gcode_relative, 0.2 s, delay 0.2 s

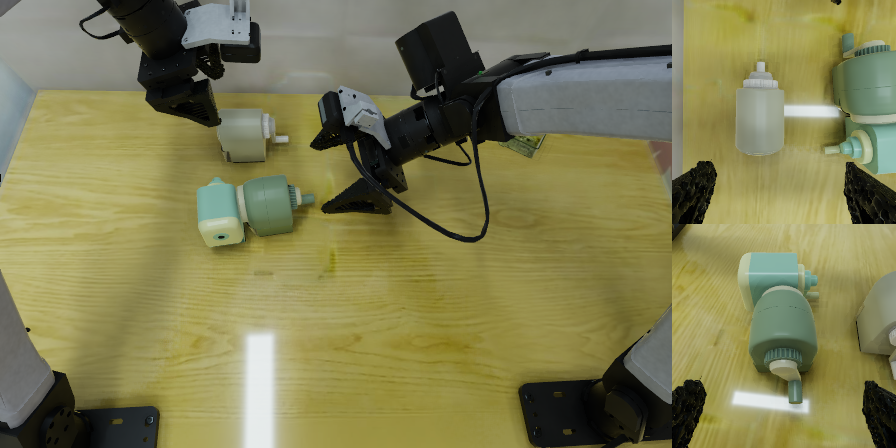R 287 8 91, -9 84 -54, 99 10 -1, 94. L 375 144 143, -1 -34 -94, -100 0 1, 77. Camera -40 31 590, 46 -6 -89, -6 -100 3

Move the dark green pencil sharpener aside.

T1 G91 G1 X-1.2 Y19.3 Z-9.7 A0.2 B0.1 C0.4 S94.0
T2 G91 G1 X0.0 Y0.0 Z0.0 A0.0 B0.0 C0.0 S77.9
